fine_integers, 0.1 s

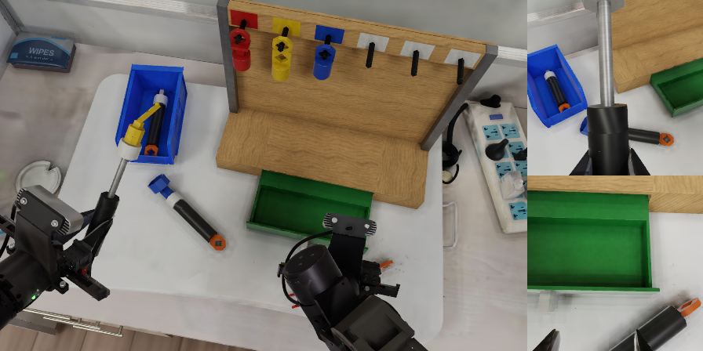R 322 -81 93, 66 -3 -75, -3 -100 1, 46. L 269 253 234, 83 -34 -44, -38 -93 0, 24. Camera 120 1 817, 40 8 -91, 19 -98 0
32225,-8147,9278,29207,-404,11005,4614,26938,25307,23429,24598,-4773,15271,2395

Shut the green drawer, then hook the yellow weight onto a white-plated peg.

32425,-8282,8266,29218,-410,11025,4666,26948,25395,23515,24612,-4716,15333,0
